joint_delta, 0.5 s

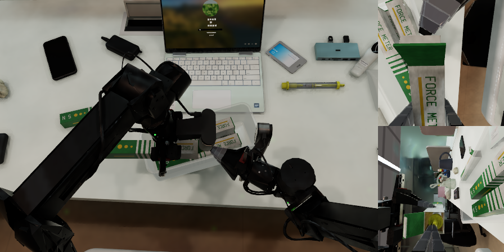R joints 39 93 27 67 -24 90, 284 10 167, 47 88 -1, -1 0 -100, 0. L joints -33 104 104 -85 7 56, 286 98 177, -1 -16 -99, -100 -2 1, 32. Camera 3 4 850, 45 9 -89, 5 -100 -7

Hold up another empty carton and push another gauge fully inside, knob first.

R545538546491543499500 L500500500500500500495
